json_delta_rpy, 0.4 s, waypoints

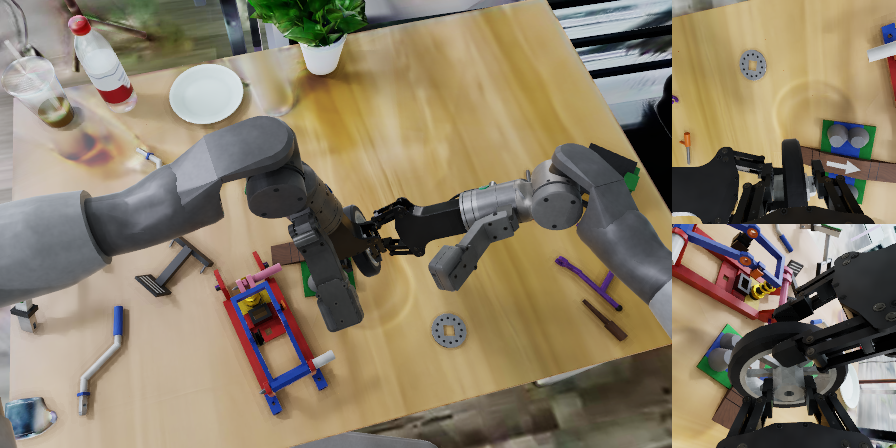R 442 -1 171, -8 86 -51, 45 48 75, 28. L 394 16 193, 2 -38 -92, -30 88 -37, 38. Camera 123 25 878, 43 4 -90, 10 -100 0

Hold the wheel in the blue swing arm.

{"right": {"position": {"x": 0.0, "y": -0.1, "z": -0.1}, "grip": 0.00}, "left": {"position": {"x": 0.5, "y": -4.9, "z": -12.9}, "rotation": {"roll": 0.1, "pitch": 0.0, "yaw": 0.2}}}
